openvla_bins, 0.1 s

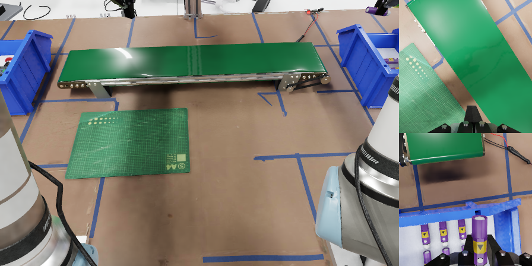R 509 -349 851, -8 56 82, 7 -82 57, 18. L -172 -293 740, 0 65 76, 53 -65 55, 0. Camera 631, -1 -65 -76

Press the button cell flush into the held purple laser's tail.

140 134 141 125 129 124 1 128 128 128 128 128 128 0
